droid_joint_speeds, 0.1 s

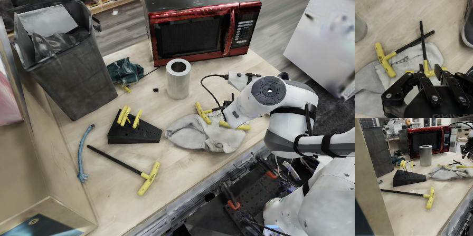R joints 8 -34 -18 -172 -57 150 -97, 364 -69 95, 33 -31 -89, -71 -70 -2, 31. Camera 110 383 760, 46 -31 -83, -57 -82 0

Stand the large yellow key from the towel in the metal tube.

[0.04, 0.06, -0.14, -0.01, -0.23, 0.08, 0.02, 0.66]
